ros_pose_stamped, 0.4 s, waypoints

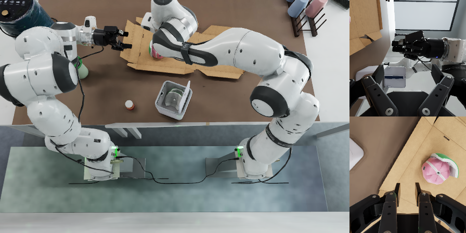R 445 62 194, 7 4 -100, 91 42 8, 28. L 465 217 238, -14 -99 0, 2 0 100, 88. Camera -156 16 1131, 27 0 -96, -1 -100 0
right_pose: {position: {x: 0.4452, y: 0.0622, z: 0.1942}, orientation: {x: 0.539, y: 0.841, z: 0.035, w: 0.017}}
right_gripper: {position: 0.0275}
left_pose: {position: {x: 0.4654, y: 0.2167, z: 0.2376}, orientation: {x: 0.706, y: -0.043, z: -0.055, w: 0.705}}
left_gripper: {position: 0.0875}

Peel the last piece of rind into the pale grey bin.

right_pose: {position: {x: 0.5537, y: 0.1327, z: 0.1807}, orientation: {x: 0.299, y: 0.953, z: 0.051, w: 0.021}}
left_pose: {position: {x: 0.4670, y: 0.2161, z: 0.2372}, orientation: {x: 0.705, y: -0.049, z: -0.050, w: 0.706}}
left_gripper: {position: 0.0876}
